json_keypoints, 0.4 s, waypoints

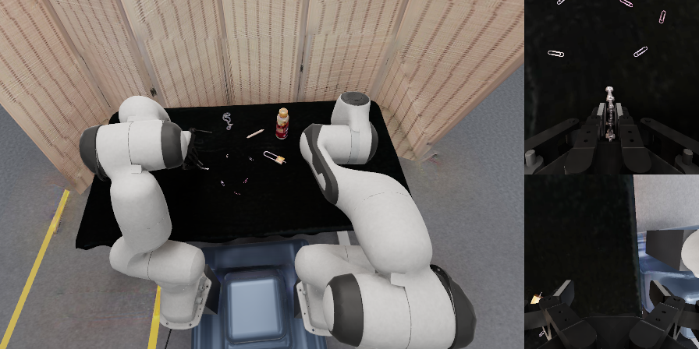R 319 -255 288, -5 -2 -100, -100 1 5, 85. L 481 266 58, -2 -45 -89, -100 5 0, 11. Camera -198 -44 1131, 51 2 -86, 4 -100 0
{"right": {"points": [325.6, -252.7, 407.5, 371.6, -255.8, 285.0, 266.9, -254.5, 290.5]}, "left": {"points": [483.5, 320.5, 165.5, 465.3, 267.1, 58.5, 496.2, 265.7, 58.4]}}

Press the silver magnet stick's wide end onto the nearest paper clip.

{"left": {"points": [454.5, 244.4, 213.6, 443.0, 232.2, 94.4, 463.0, 231.7, 94.2]}}
